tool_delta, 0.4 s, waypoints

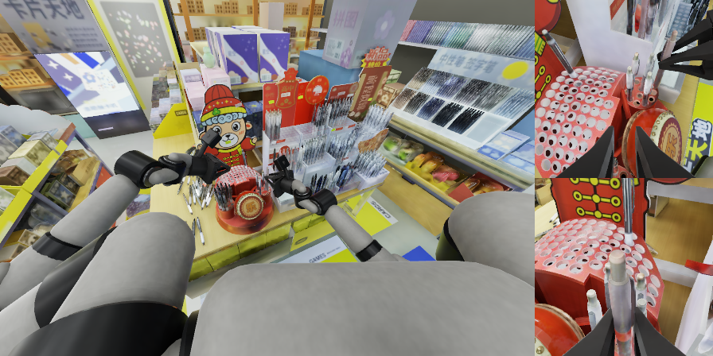R 11 471 476, -69 30 66, 69 0 72, 12. L -131 375 422, 59 56 58, 70 0 -72, 14. Base. Camera 676, 1 71 71, 100 -2 0

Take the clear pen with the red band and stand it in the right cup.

R493501504500499500488 L500500500500500500499 B500500499
